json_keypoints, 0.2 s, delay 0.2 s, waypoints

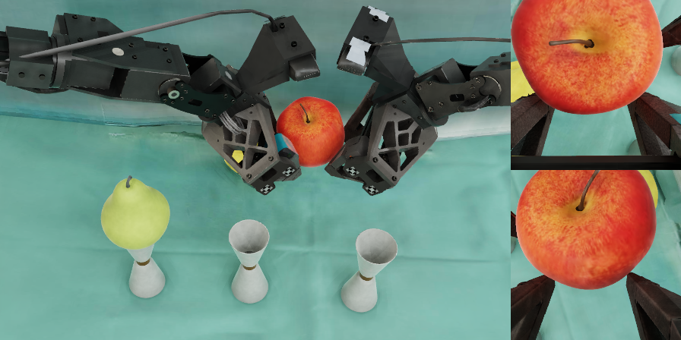R 191 -97 159, 24 61 -76, 94 -35 2, 51. L 191 -35 148, 23 -56 -79, -92 -38 1, 50. Camera -295 -19 715, 63 2 -78, 4 -100 0
{"right": {"points": [162.0, -169.9, 249.6, 157.6, -84.8, 157.9, 224.0, -109.5, 159.2]}, "left": {"points": [163.3, 32.6, 243.5, 158.2, -48.5, 148.5, 223.0, -21.8, 148.1]}}

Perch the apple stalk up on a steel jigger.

{"right": {"points": [135.8, -207.6, 247.6, 132.1, -124.5, 154.3, 197.0, -149.4, 155.6]}, "left": {"points": [144.3, -1.9, 254.5, 140.0, -85.3, 161.5, 204.9, -59.2, 161.4]}}
